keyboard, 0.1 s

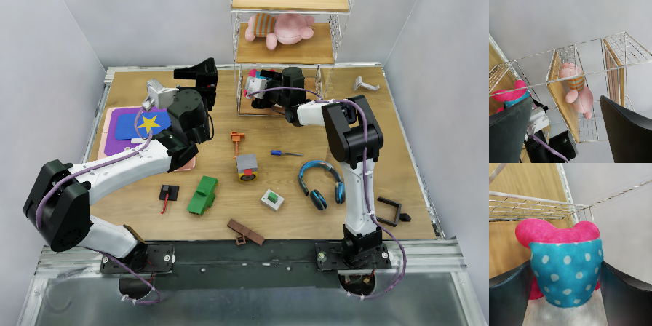R 42 757 736, -66 27 70, 29 -77 57, 72. L -112 542 567, -15 -2 99, 24 -97 2, 82. Camera 861, -2 87 49, 100 2 0

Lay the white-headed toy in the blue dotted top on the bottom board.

R> z10
